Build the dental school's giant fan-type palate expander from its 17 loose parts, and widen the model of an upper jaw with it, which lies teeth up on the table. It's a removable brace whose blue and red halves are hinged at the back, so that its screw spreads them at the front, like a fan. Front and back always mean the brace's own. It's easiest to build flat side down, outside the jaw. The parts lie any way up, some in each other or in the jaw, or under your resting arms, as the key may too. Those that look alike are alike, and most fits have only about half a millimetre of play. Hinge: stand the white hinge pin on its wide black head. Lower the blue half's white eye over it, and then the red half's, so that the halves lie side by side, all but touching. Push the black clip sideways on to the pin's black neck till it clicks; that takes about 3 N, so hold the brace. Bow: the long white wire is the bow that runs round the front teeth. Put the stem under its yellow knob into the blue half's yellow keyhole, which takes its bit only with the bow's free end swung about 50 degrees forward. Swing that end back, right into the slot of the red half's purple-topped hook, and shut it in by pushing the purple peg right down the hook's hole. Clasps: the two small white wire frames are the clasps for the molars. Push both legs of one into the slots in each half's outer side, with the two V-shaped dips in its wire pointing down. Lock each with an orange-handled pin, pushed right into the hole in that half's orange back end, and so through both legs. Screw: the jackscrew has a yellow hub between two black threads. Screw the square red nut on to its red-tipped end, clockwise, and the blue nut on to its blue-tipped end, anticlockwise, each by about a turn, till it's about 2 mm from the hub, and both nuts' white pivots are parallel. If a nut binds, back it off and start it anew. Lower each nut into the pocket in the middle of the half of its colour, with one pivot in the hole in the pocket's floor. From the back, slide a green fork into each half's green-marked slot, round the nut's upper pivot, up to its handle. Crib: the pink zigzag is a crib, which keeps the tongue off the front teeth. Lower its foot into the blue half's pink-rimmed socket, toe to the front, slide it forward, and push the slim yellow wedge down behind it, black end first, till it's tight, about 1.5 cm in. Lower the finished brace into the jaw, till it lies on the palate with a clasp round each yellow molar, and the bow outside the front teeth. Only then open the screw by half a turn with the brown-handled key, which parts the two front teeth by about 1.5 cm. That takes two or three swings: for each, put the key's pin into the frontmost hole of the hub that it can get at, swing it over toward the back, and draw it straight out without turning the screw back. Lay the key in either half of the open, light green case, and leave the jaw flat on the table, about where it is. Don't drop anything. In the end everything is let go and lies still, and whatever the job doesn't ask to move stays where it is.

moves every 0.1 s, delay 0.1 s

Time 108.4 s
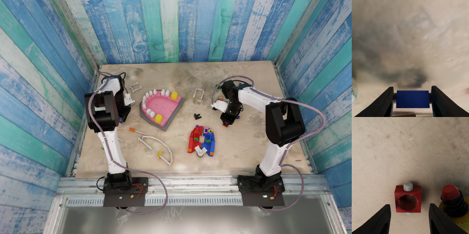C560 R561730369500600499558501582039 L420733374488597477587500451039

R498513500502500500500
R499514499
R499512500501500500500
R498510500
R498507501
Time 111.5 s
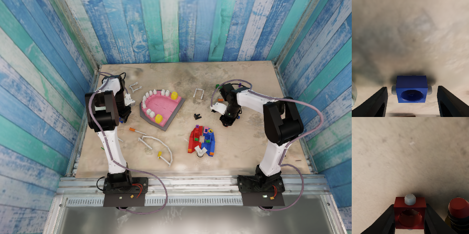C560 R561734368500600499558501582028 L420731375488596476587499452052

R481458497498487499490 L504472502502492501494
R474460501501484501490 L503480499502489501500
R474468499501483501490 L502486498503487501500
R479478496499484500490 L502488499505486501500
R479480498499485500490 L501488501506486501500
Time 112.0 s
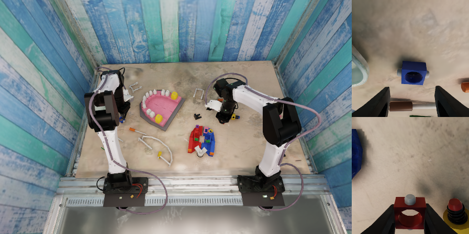C560 R553724368500600498545501589028 L420726376488596476592502462047

R470480500500481500490 L501487502508482501500
R463482499499477500490 L501486502509479501500
R472487497499482499490 L502486502509483500500
R471489496499481499490 L501486501509481500500
R469489495498479499490 L501487501510478500500
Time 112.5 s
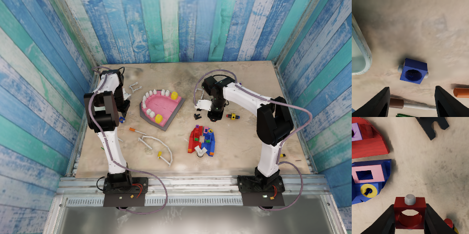C560 R541720368499600500525500597028 L420725376489597478598507480047

R474490498499482499490 L500490500508482500500
R469491496499480500490 L500491500509480500500
R468492493499478499490 L500491500509478500500
R475493495499483499490 L500492501509482499500
R470494493499480499490 L499492503510480500500
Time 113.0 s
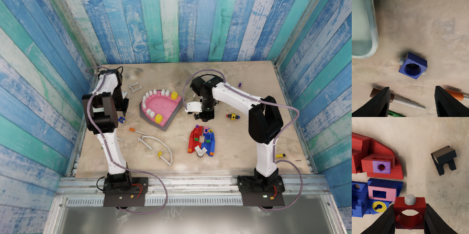C560 R527718368499600500501500600028 L420723375491597480599510503047

R468494491498479499490 L499492504511478500500
R475493494499483499490 L500494504510482499500
R470495491499481499490 L500493505510481499500
R469495489499479499490 L500493505511479500500
R474495493499482500490 L499494505510482500500
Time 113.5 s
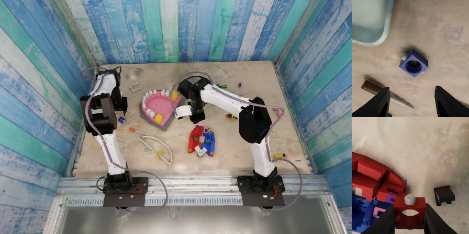C560 R515718365499600500480500598028 L420722375493598482596511524047

R471500491500481500490 L499493504510481499500
R470503490500480500490 L499493506511480499500
R471503493500482500490 L499493505510482499500
R472509492500484500490 L499493505510482499500
R478511493500487500490 L499493506510482499500
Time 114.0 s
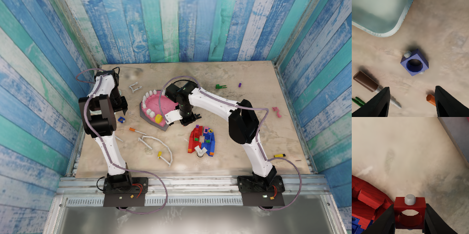C560 R503721362498600501460499591028 L420721375495599485589511544047

R481512495500489500490 L499494505510483499500
R482509498501491502490 L499494505509486499500
R485507501502493502490 L499493505509487499500
R488506502502495503490 L499493506509487499500
R491508503501497502490 L499494505509487499500
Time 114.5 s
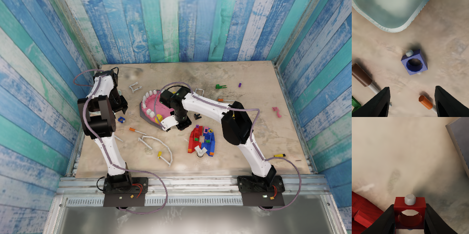C560 R500726360500600499452501588028 L420721375497599487581510558047

R493510502501497502490 L499494505509488499500
R495513500 L499494505509489499500
R495512499500497500490 L498494506508491499500
R494507500 L498493506509486499500
R493504501 L498493506510481499500
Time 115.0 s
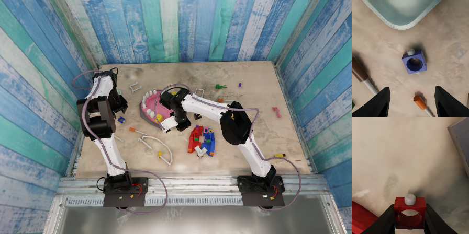C560 R500730360501600499452501588028 L421721374498599489573509568047

R493501501501498502490 L498492505511477499500
R493500501501498502490 L498491504511475499500
R493500501501498502490 L498492505510480499500
R494500501501498502490 L498493505510485499500
R494500501 L498494505509490499500
